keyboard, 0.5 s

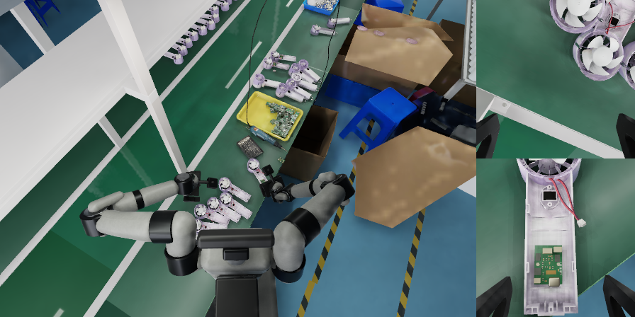R 141 1206 530, -28 79 55, 88 -1 47, 70. L -201 1092 442, -1 100 3, 3 3 -100, 89. Camera 1245, 0 87 49, 100 0 0

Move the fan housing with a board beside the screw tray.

R> a5 f10 w3 L> x1
